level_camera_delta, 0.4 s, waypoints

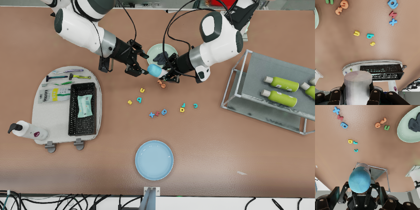R -40 693 416, 71 71 -1, 1 0 100, 74. L 25 766 413, -71 71 2, -1 1 -100, 38. Camera 1035, 1 95 33, 100 -1 0

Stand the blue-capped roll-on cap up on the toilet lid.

R520521497500500500501 L500500500500500500462
